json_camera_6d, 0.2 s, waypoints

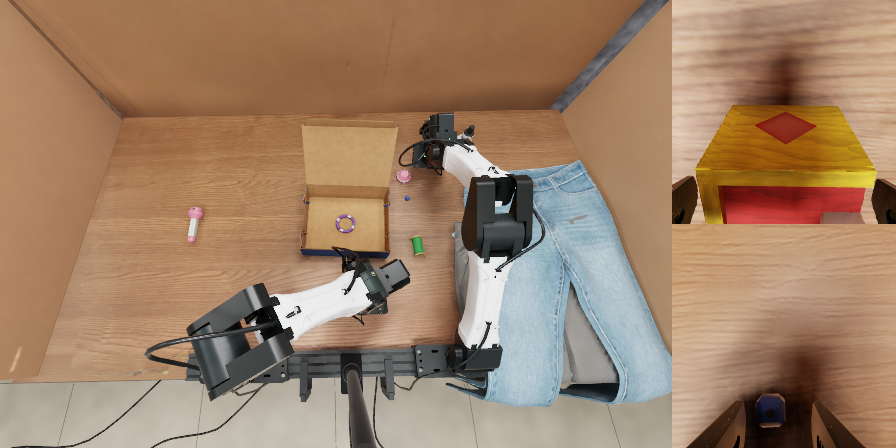R 272 -203 945, 4 -16 99, 100 4 -3, 29. L 54 199 766, 1 37 93, 100 -6 1, 80. Camera 826, -1 -36 -93
{"right": {"position": [0.272, -0.203, 0.945], "rotation": [0.032, -0.987, -0.156, 0.999, 0.037, -0.031], "gripper": 0.029}, "left": {"position": [0.054, 0.199, 0.766], "rotation": [-0.065, -0.928, 0.367, 0.998, -0.064, 0.015], "gripper": 0.080}}

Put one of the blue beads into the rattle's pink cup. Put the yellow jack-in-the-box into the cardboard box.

{"right": {"position": [0.272, -0.203, 0.945], "rotation": [0.032, -0.987, -0.156, 0.999, 0.037, -0.031], "gripper": 0.000}, "left": {"position": [0.053, 0.199, 0.766], "rotation": [-0.065, -0.928, 0.367, 0.998, -0.064, 0.015], "gripper": 0.043}}
